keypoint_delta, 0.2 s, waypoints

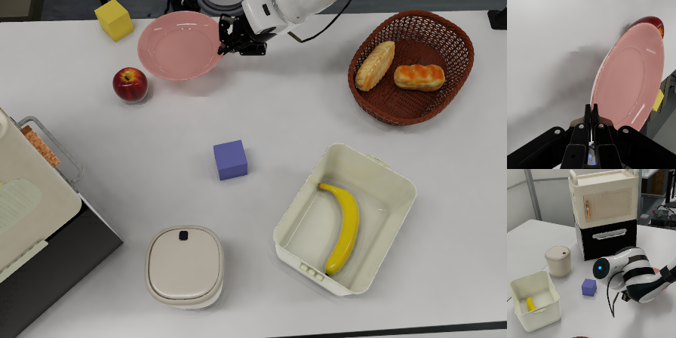R -56 758 646, -63 77 12, -76 -64 11, 4. Camera 858, 1 91 42, 100 -2 0

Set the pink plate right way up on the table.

R524534491495495502503501502
